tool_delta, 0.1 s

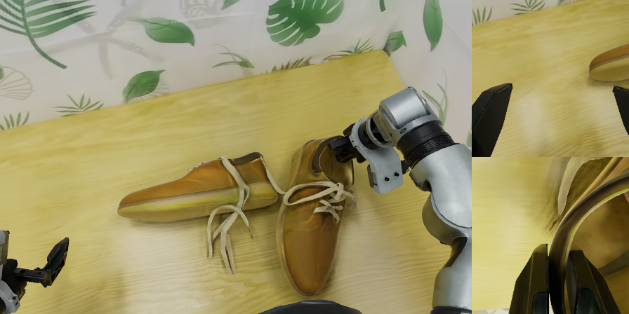R 196 656 296, -18 98 11, -90 -12 -41, 10. L -281 549 117, 10 59 80, 99 0 -12, 81. Camera 731, 0 91 41, 100 0 0

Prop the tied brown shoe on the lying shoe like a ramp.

R498504498497500501490 L500500500500500500501
